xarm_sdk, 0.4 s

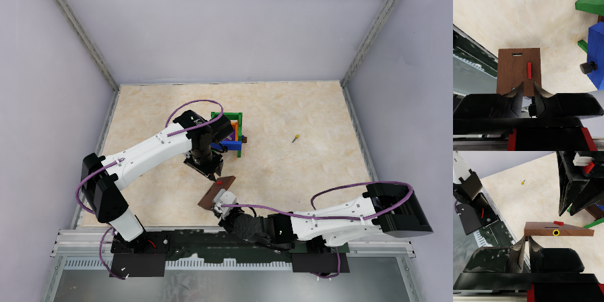R 80 39 135, 54 78 -33, 82 -57 0, 6. L 186 41 159, -1 0 -100, 82 -58 -1, 22. Camera -108 -19 862, 48 3 -88, 0 -100 -3
right.set_servo_cartesian([79.9, 38.5, 134.8, -179.5, -70.9, 54.6])
right.set_gripper_position(58)
left.set_servo_cartesian([185.9, 40.7, 158.7, -179.6, 0.1, 54.6])
left.set_gripper_position(212)

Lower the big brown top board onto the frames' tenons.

right.set_servo_cartesian([79.4, 38.8, 134.7, -179.3, -70.9, 54.6])
right.set_gripper_position(0)
left.set_servo_cartesian([186.2, 38.7, 160.5, -180.2, -0.1, 55.0])
left.set_gripper_position(213)
